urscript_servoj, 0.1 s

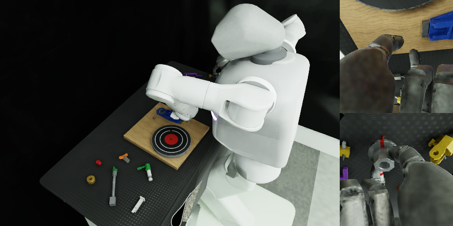R joints 86 -91 -28 83 -117 -15 18, 320 -505 71, 1 0 -100, -100 -7 -1, 26, tips -42 -79 196, -39 -113 195, -21 -77 97, -3 -80 91, 17 -87 79. L joints 104 -11 -52 102 -105 -12 -23, 315 -28 83, 10 4 -99, 55 -84 2, 19, tips -42 87 193, -41 112 193, -20 80 101, 0 82 92, 19 85 84. Camera -75 837 1086, 35 -61 -71, -86 -51 1
servoj([1.4968, -1.5878, -0.4899, 1.4409, -2.0506, -0.2605, 0.3156]) # right
rq_move(185) # right
set_thumb([-0.042, -0.079, 0.196]) # right
set_index([-0.039, -0.113, 0.195]) # right
set_middle([-0.021, -0.077, 0.097]) # right
set_ring([-0.003, -0.080, 0.091]) # right
set_little([0.017, -0.087, 0.079]) # right
servoj([1.8187, -0.1884, -0.9074, 1.7868, -1.8408, -0.2091, -0.4054]) # left
rq_move(205) # left
set_thumb([-0.042, 0.087, 0.193]) # left
set_index([-0.041, 0.112, 0.193]) # left
set_middle([-0.020, 0.080, 0.101]) # left
set_ring([0.000, 0.082, 0.092]) # left
set_little([0.019, 0.085, 0.084]) # left

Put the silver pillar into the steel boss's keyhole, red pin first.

servoj([1.5214, -1.6309, -0.4584, 1.4825, -2.0730, -0.2123, 0.3382]) # right
rq_move(255) # right
set_thumb([-0.042, 0.086, 0.193]) # left
